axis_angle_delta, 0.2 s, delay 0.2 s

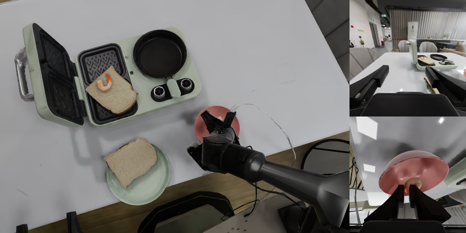R 292 -177 64, 35 -40 -85, 90 41 18, 9. L 183 287 186, 100 -4 -5, -4 -100 -2, 84. Camera 175 12 763, 26 -8 -96, -29 -96 1

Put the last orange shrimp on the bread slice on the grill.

right position: 2.1 4.5 5.2; rotation: 0.85 -0.38 0.37 7.2; gripper: 0.8
left position: 0.0 0.0 0.0
